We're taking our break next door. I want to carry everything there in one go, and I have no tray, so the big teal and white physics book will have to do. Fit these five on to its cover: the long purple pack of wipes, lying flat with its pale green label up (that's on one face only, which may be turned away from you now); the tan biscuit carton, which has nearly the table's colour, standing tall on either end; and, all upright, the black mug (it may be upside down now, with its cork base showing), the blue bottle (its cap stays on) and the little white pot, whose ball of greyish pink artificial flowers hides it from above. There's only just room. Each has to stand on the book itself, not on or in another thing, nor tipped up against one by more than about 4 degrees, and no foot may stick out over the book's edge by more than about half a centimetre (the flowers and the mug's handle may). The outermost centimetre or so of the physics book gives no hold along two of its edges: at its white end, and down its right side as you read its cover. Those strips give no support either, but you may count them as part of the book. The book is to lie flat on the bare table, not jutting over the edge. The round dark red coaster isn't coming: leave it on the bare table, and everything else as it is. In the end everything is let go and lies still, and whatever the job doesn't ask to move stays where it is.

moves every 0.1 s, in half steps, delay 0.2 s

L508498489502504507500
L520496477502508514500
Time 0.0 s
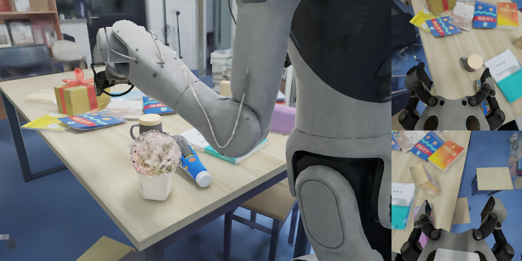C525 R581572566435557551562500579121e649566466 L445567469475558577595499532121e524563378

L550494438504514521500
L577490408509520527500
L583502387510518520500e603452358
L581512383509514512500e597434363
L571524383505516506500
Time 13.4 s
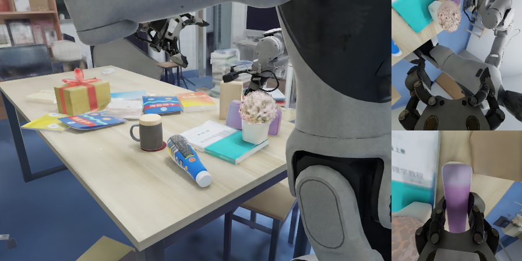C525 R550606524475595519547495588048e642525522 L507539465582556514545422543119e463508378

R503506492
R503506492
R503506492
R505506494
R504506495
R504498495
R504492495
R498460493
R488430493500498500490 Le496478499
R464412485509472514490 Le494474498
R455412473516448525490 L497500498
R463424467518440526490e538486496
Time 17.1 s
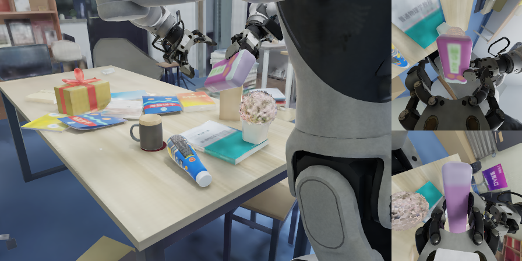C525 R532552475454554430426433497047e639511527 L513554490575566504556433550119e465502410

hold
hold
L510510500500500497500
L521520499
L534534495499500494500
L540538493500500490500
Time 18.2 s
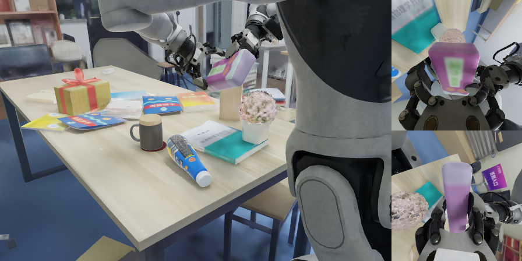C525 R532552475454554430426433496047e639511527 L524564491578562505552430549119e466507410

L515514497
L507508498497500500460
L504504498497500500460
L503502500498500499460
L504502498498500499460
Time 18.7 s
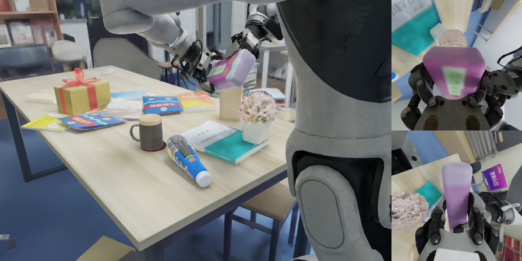C525 R532552475454555430426433496047e639511527 L527567491578563505553431549106e467508411

L504500498500500500460
L503500500500500500460
L504500498500500500460
L504500498
hold
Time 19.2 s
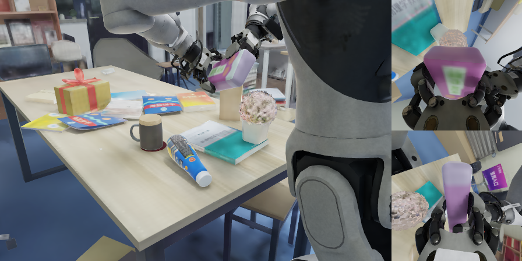C525 R532552475454555430426433496047e639511527 L527567491578563505553431549102e467508411

hold
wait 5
R500498500500500500520
R499498502500500500520
R499498502500500500517
R502504501e499478504
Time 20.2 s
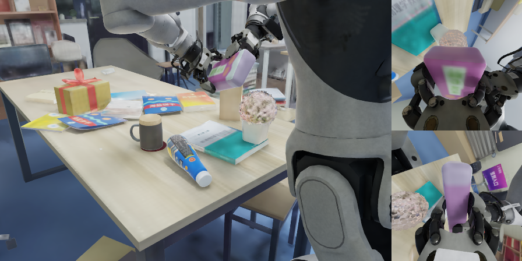C525 R532551475454554430426433496063e639511528 L527567491578563505553431549102e467508411

R507500508e504470505
R512496517
R526482535498504499500
R538474549498506499500
R531480551494532488500 L487510500501496508490
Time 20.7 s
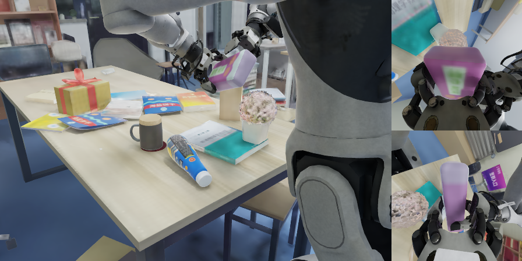C525 R534549477454554429426433497066e642507527 L527567490578563505553431549102e467507411

R517488543490556480500e573482483 L477520500504492518490
R515498537487562478507e570480481 L438554496502488537490e488480476
R514502538488562476507 L408580493501484551490e488480476
R513506542488562476511 L397598497495480559490
R513508545487560475507 L408602503488480559490
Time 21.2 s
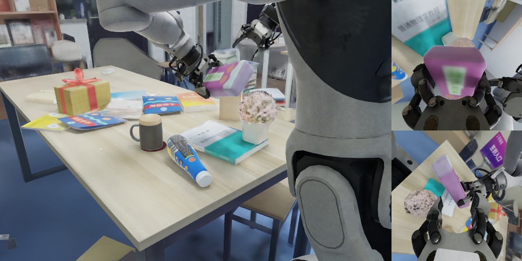C525 R538546488436558449424447536072e656503525 L516578490560579512563444554102e467506411

R515510557487562475511 L437600520482482559490
R515512567488562473508 L459596534480482560490
R517516581487560470511 L485582539482486549490
R515516589487558470507 L499574532484488538490
R514520607487560470508 L503566520491494521490
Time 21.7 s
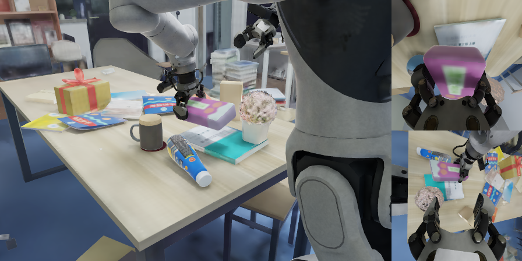C525 R541548504431570480447470579087e662500522 L500603495510599504569490571102e472508420

R516522615486560469500e473504512 L500558510498500506490
R517524623485558466500e459506517 L494536501
R517526623484558465500 L493514500
R516526615483556462500 L496500502e503484510
R511520604483552462500 L495500504e502480511
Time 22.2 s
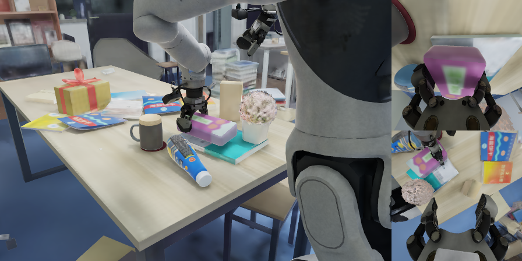C525 R545554534451587503490491599094e654499525 L501614497503600500568498574102e479513430

R507514570486540469500 L492498504
R503508542490528477500 L494498505
R501504518494514488500 L496498502
R500502507498506496500
R503504500
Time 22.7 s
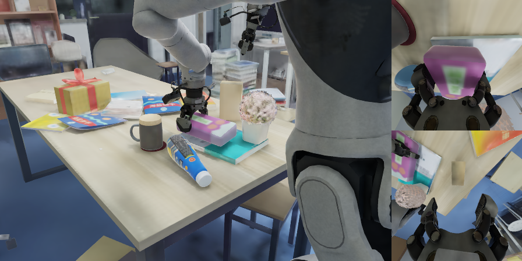C525 R547557550474596505520500598094e641497529 L501614498502600501568498573101e480511431

R504504501
R504504501
R504504501
R503502500
hold
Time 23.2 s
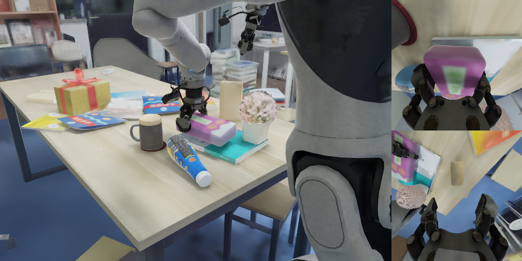C525 R547557550474597505521500598094e640497529 L501614498502600501568498574101e480511431

hold
hold
L502506501
L504514501
L503520500
L502522497
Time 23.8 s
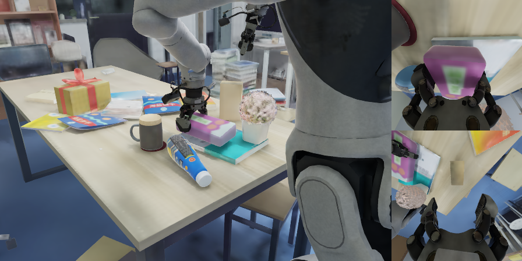C525 R547557550475597505521500598094e640496529 L501615498502600501568498573101e480511432

L501518498e507496510
L501514498e506490512
L498506499500500503518
L494502501500500503518
L498500499500500500515
